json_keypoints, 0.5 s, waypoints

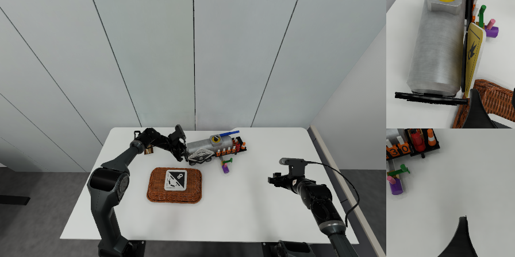R 252 -331 256, 62 -5 -78, -7 -100 0, 60. L 412 81 202, 16 -64 -75, -92 -37 12, 36. Camera -60 24 955, 63 2 -77, 1 -100 -2
{"right": {"points": [178.0, -325.7, 349.9, 255.2, -291.4, 255.8, 249.5, -371.1, 255.9]}, "left": {"points": [392.7, 157.6, 292.3, 385.8, 70.4, 205.5, 437.3, 91.0, 198.7]}}

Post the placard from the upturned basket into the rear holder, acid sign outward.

{"right": {"points": [177.9, -325.7, 349.9, 255.1, -291.5, 255.9, 249.5, -370.9, 256.0]}, "left": {"points": [340.8, 199.8, 283.0, 335.1, 128.8, 182.4, 356.6, 177.1, 162.9]}}
